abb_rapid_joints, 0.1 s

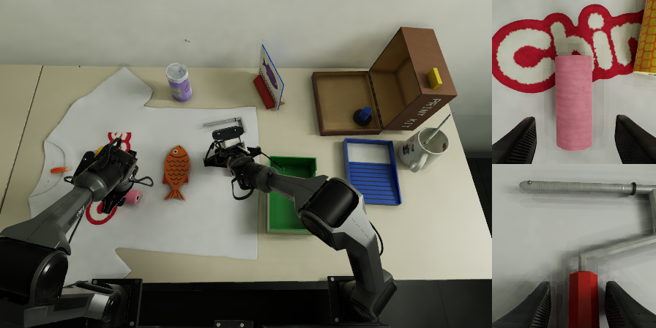R joints 46 123 -75 -78 18 103, 412 22 19, 64 22 -74, 26 -96 -6, 42. L joints -14 91 -50 21 53 -100, 271 301 86, 9 30 -95, 96 -27 0, 61. Camera 2 -1 874, 39 -3 -92, -2 -100 3
T_ROB_R: MoveAbsJ [45.7,123.0,-75.3,-77.9,17.6,102.7], vmax, fine, tool0;
T_ROB_R: g_MoveTo 42.3;
T_ROB_L: MoveAbsJ [-13.7,90.6,-50.0,20.9,52.8,-100.4], vmax, fine, tool0;
T_ROB_L: g_MoveTo 60.7;

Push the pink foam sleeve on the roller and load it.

T_ROB_R: g_MoveTo 39.4;
T_ROB_L: g_MoveTo 59.8;
